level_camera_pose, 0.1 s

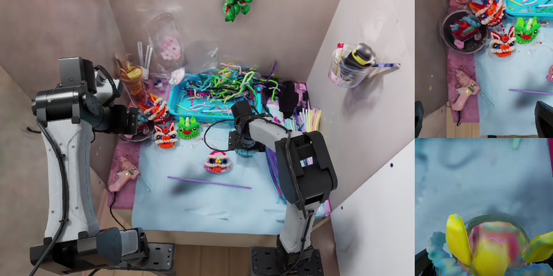R 134 822 487, 7 95 30, 99 -4 -10, 81. L -244 540 394, 2 87 49, 100 1 -5, 98. Camera 860, -1 84 54, 100 1 0
R533706372507595530599496490081 L439635348502587549600501495098

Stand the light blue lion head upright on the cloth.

R534703367498594534600500506079
